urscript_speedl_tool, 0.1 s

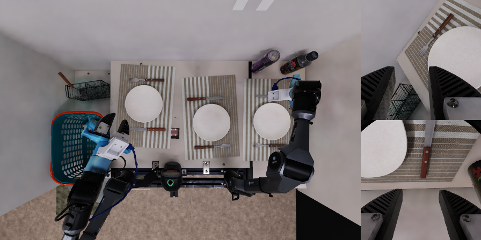R 539 647 126, 53 85 7, -4 -6 100, 55. L -230 518 10, 10 58 81, 61 61 -51, 37. Camera 761, 1 100 2, 100 -1 0

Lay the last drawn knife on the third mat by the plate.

speedl(in_tool([-0.001, 0.003, 0.004, 0.00, 0.00, 0.00]), a=5) # right
rq_move(106) # right
speedl(in_tool([0.000, 0.000, 0.000, 0.00, 0.00, 0.00]), a=5) # left
rq_move(155) # left
